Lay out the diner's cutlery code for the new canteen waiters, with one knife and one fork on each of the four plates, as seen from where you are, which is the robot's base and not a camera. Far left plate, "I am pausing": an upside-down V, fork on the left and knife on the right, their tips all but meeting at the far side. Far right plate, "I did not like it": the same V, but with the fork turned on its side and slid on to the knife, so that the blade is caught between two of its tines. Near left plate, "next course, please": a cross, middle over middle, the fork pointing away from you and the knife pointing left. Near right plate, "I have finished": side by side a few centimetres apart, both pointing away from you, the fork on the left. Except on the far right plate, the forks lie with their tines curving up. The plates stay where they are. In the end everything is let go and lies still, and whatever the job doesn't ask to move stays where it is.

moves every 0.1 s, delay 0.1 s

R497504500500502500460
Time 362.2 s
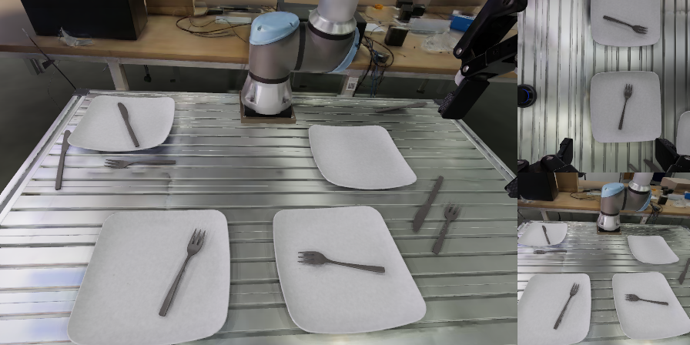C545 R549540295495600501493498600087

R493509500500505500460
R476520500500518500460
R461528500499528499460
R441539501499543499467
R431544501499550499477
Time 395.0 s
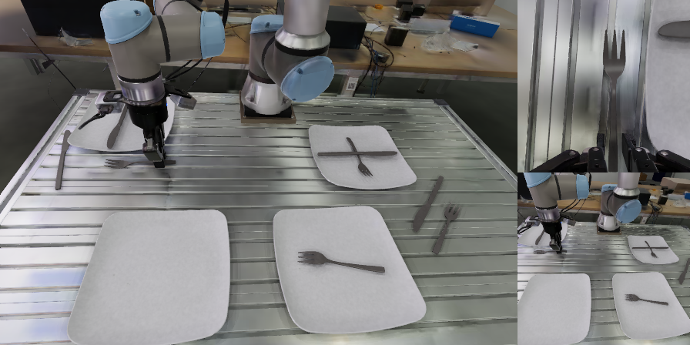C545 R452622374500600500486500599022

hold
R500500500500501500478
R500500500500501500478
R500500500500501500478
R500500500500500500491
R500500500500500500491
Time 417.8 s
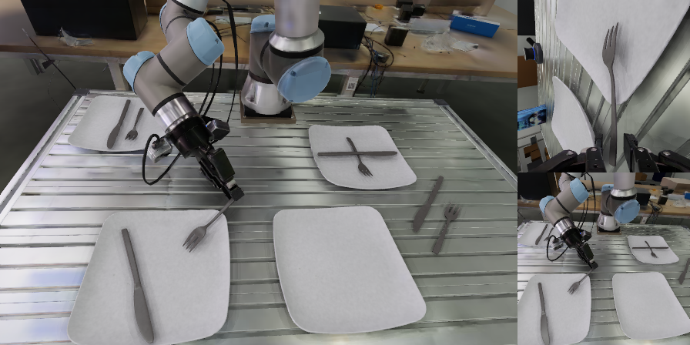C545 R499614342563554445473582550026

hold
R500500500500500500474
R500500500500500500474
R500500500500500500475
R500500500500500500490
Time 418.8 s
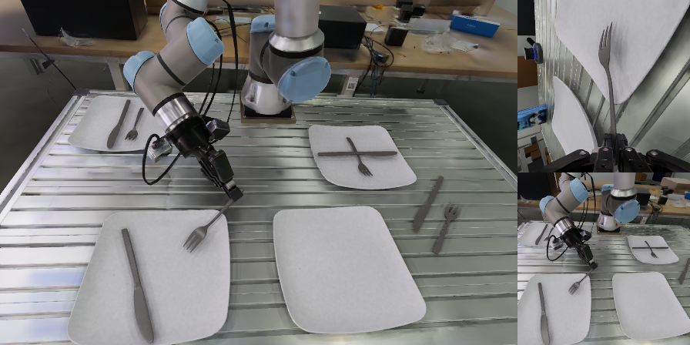C545 R499613342563554445473582550006

R498488499501499501494
R496492496505497506494
R495496492508494510494
R492500487513491517494
R490500484516488520494
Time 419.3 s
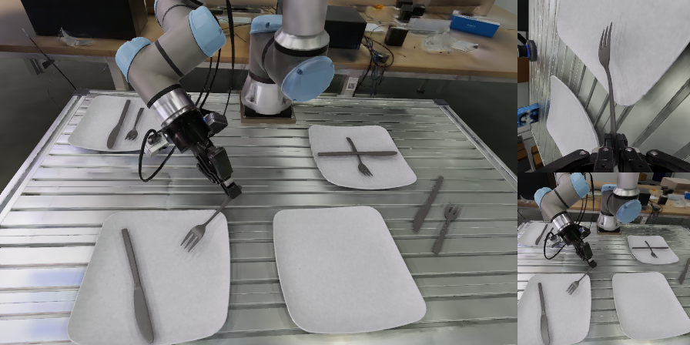C545 R498610340561563452464576554006

R488501482518487525494
R488501482518486526494
R487501481517486528494
R487500480517486528494
R487500480515486528494
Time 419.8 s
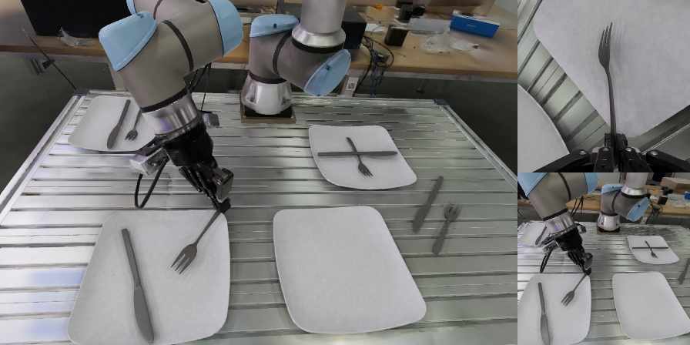C545 R492611332535592485428537559006

R487500480515486528494
R487500481513486529494
R487500481512486529494
R490501483509488525494
R491503485507490520494
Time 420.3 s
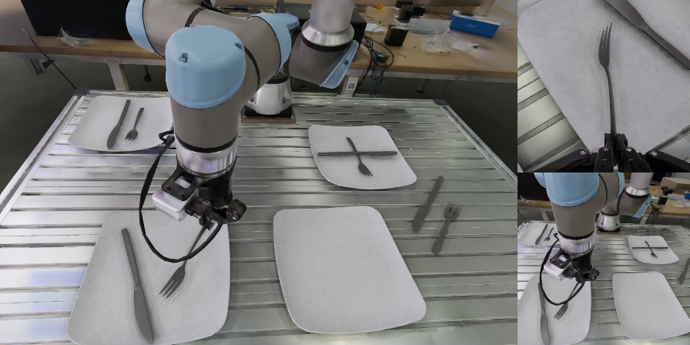C545 R486611324491599509411488543006

R495504491504494512494
R497504495502497507494
R500502498
R500501498
hold
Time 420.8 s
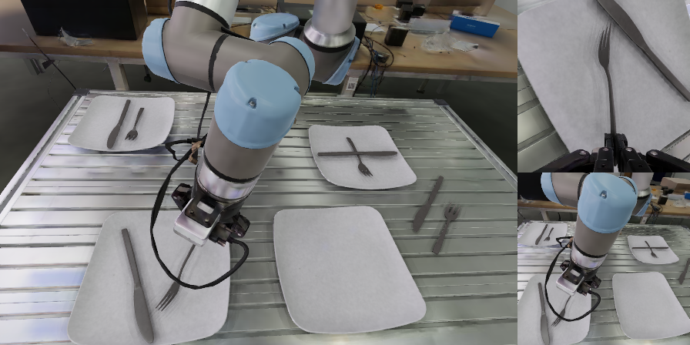C545 R484612321475596513411471536006

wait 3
R501503498500501500494
R501507498500503500494
R501511498500504499494
R501513498499505499494
R501513498499503499494
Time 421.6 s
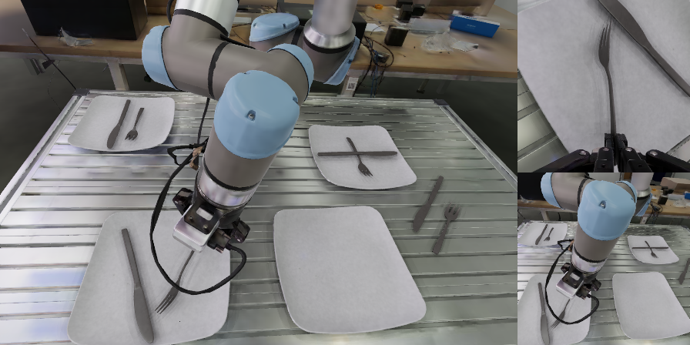C545 R484615320475596514412472539006

R500511499
R500508501
R500505502
R500502502
hold
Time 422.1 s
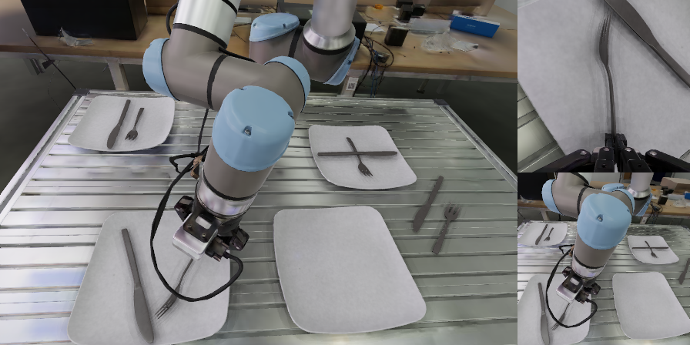C545 R484619319476596514413472541005

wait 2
R499501501
R498501500498500501495
R496500499
R494500497
R492498494
R492499492
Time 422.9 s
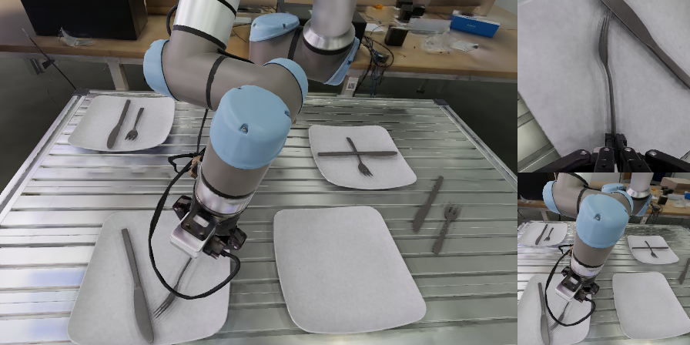C545 R483619319476596512413473541005

R493499491
R494500491
R494499490
R493499490
R494499491
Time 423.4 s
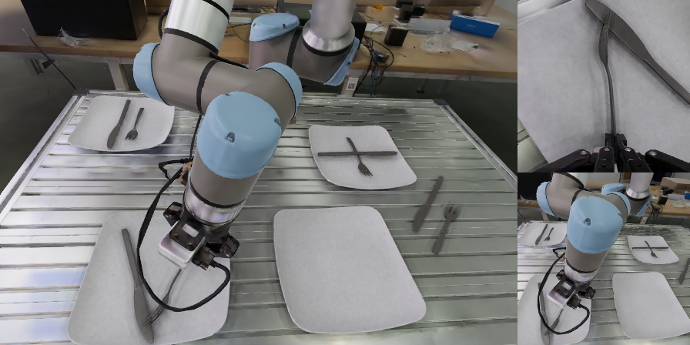C545 R480619316475596512413473541005

R495500493
R497500495
R498499497
R499499498
hold
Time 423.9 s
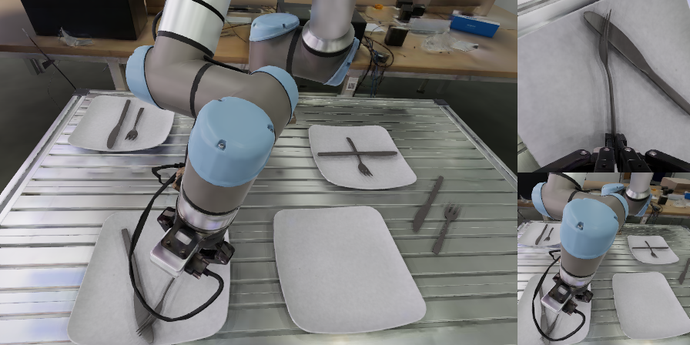C545 R479619313475596512413473541005

hold
hold
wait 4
R500500500499500500514
R500500500499500500511
R500500500500500500511
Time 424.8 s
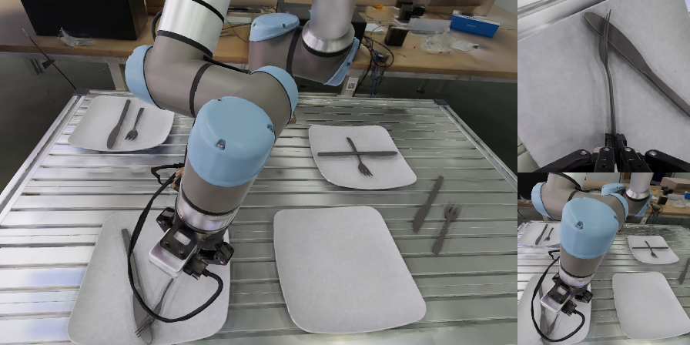C545 R479619313475596512413473541009

hold
hold
hold
hold
R502494500500500500508
R503488499500501500508
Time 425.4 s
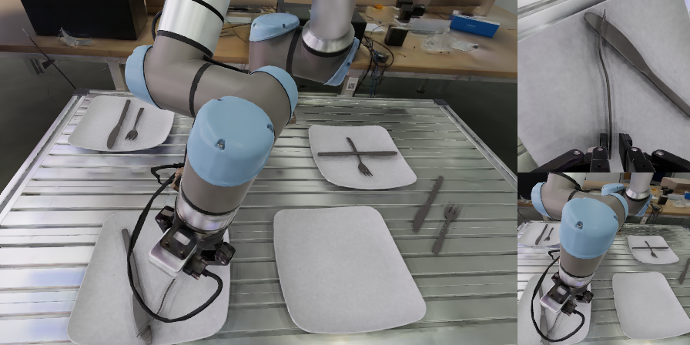C545 R479619313475596512413472541016

R506477497500500500508
R507471495
R510473496499498500500
R510480497499497500500
R523490500499486499500
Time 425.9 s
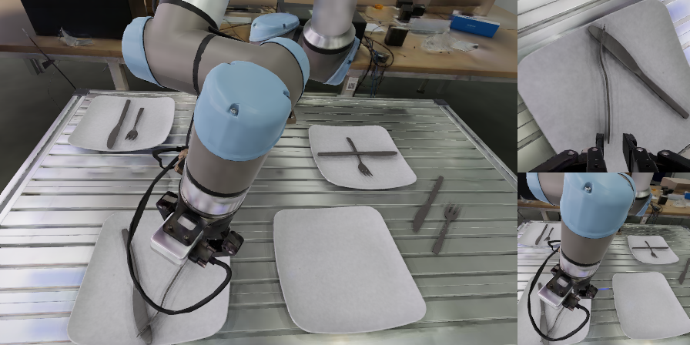C545 R482609312475596511413473541024

R536496503500476498500
R557500505500461496500
R567500506500453495500
R576499507500447494500
R577499508501447495500
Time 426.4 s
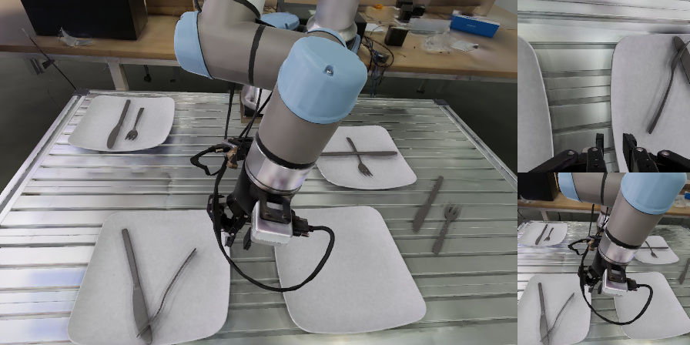C545 R503608314478598499403478492024

R579499508502446495500
R578500508502446496500
R578499508503446496500
R578500509504447497500
R579499509505447498500
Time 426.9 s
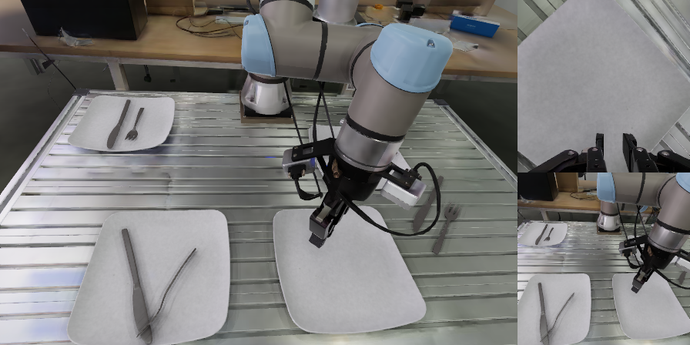C545 R539608318492599488443486419024

R579500509505446498500
R578500509505446499500
R578501509505446500500
R577500509505447502500
R576501509505447502500
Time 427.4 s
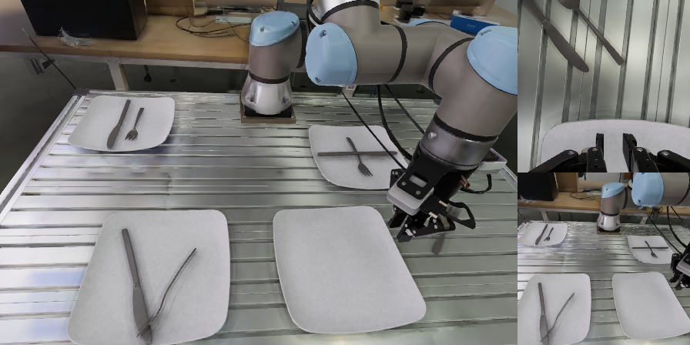C545 R575607322501600494525494403024

R565505508504455502500
R555509506503462502500
R533510504502477502500
R519509502501487501500
R505506501501496500500
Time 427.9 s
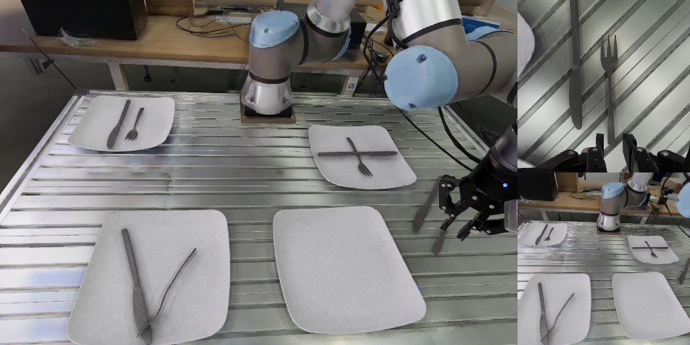C545 R600610325500600500575500434024

R503503500
hold
hold
hold
R502504502
R504508505
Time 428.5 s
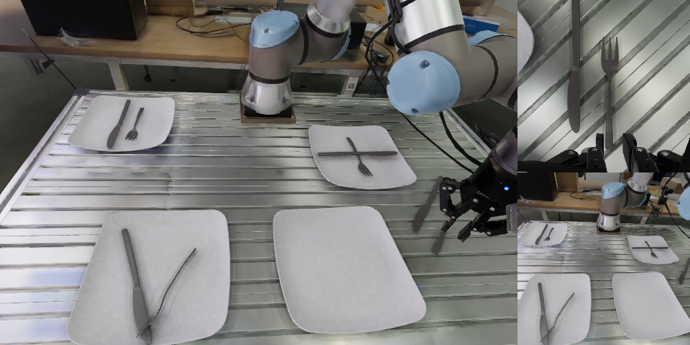C545 R601611325500600500577500436024

R507514510
R508518513
R506519511
R504518507
R502514504
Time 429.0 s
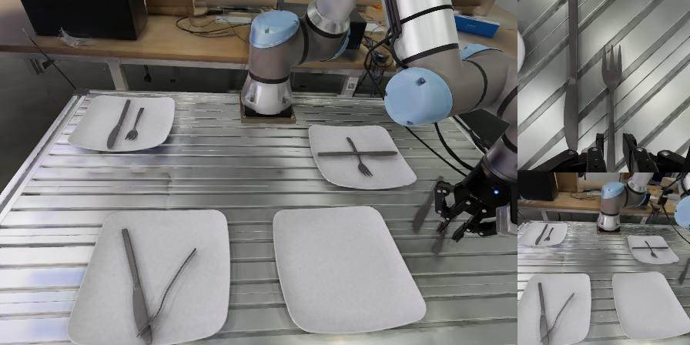C545 R604618329500600500577500436024

R501512502
R500507501
R500504501
hold
hold
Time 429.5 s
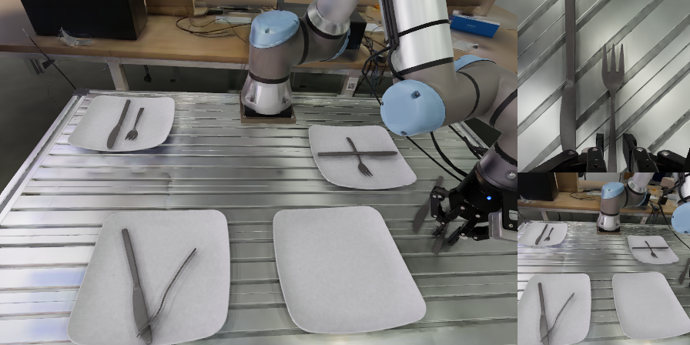C545 R604621330500600500577500436024

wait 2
R500500500500501501476
R501500500500501501476
R501500500500500500477
R501500500499500500492
R500500500499500500493
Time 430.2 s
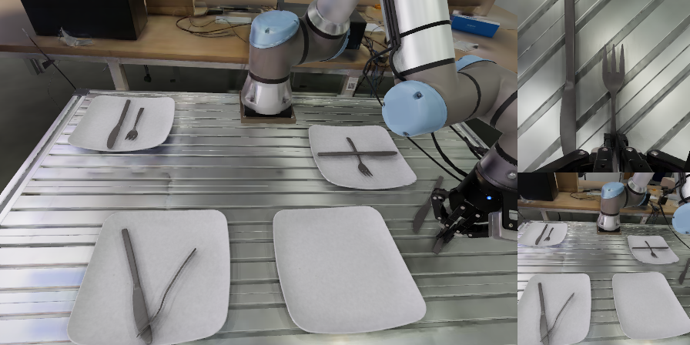C545 R605622330500600500577500436007

R499500500500501500493
R499500501500500500493
hold
hold
hold
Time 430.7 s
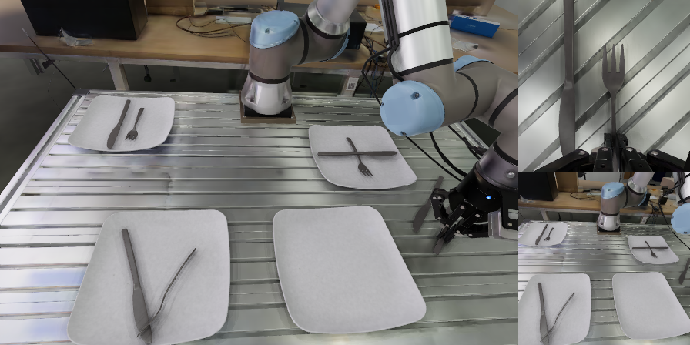C545 R605622330500600500577500436007

hold
R499493500
R499485500
R499473499500502500493
R498466498500504500493
R492467495500517500493
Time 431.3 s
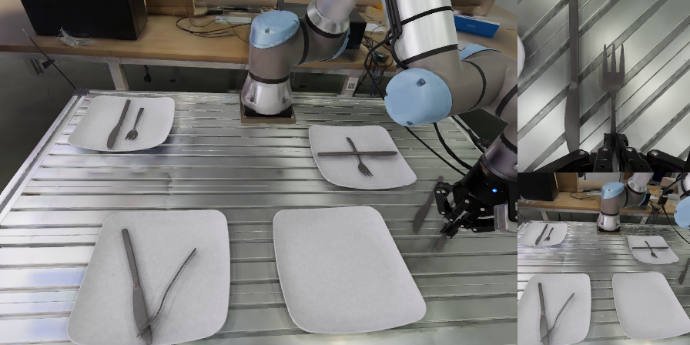C545 R604616330500600500576500435007

R486473493500528500493
R478485490500543500493
R474493488500551500493
R470499487500557500493
R469499488500558500493
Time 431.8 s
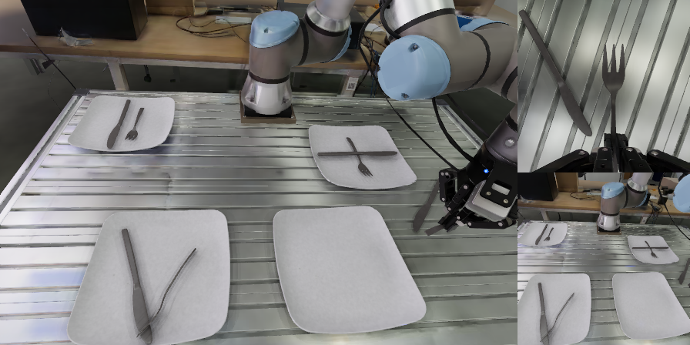C545 R596608326500600501528500404007

R469499488500558500493
R470498487500559500493
R470498487500559501493
R469498487500559501493
R469499488500559501493
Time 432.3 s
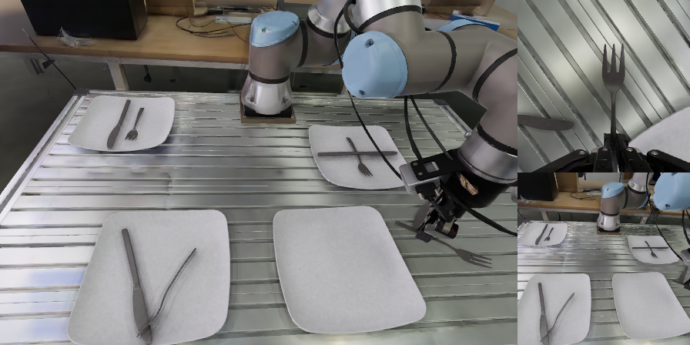C545 R582608320500600501439501421007

R469499488499558500493
R470500488499558500493
R470501487500558500493
R474507489500551500493
R477513491500543500493
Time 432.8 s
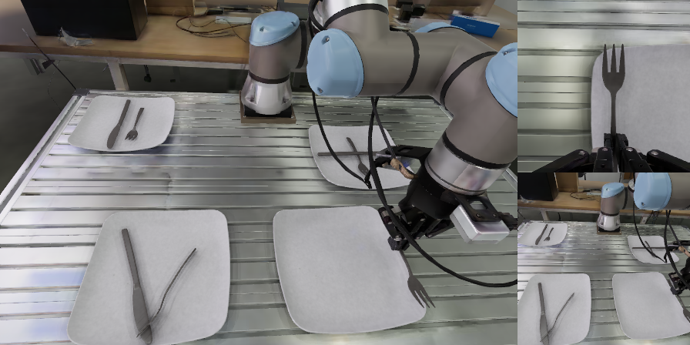C545 R568608315500600500400500501007

R486518494500526500493
R491520497500515500493
R497520499500505500493
R498518500
R499513500
